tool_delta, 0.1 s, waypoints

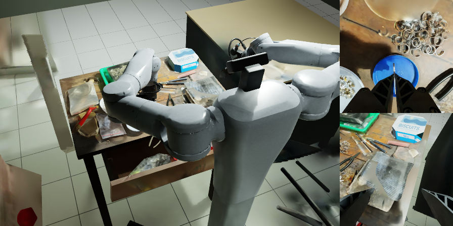R 257 833 1132, -41 79 45, 74 0 67, 78. L -85 953 1029, 0 100 0, 72 0 70, 1. Camera 984, 0 69 72, 100 0 0

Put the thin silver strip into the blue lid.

R500500500500500500501 L501497514500500500499
